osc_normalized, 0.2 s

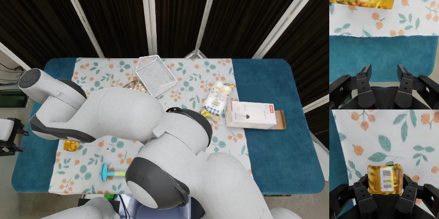R 398 384 72, 0 0 -100, -6 -100 0, 61. L 260 552 136, -1 0 -100, -100 -4 1, 50. Camera 151 -12 834, 37 2 -93, 6 -100 1

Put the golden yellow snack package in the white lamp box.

[-0.007, -0.167, 0.025, -0.003, 0.001, -0.092, -0.42, 0.000, 0.000, 0.000, 0.000, 0.000, 0.000, -0.17]
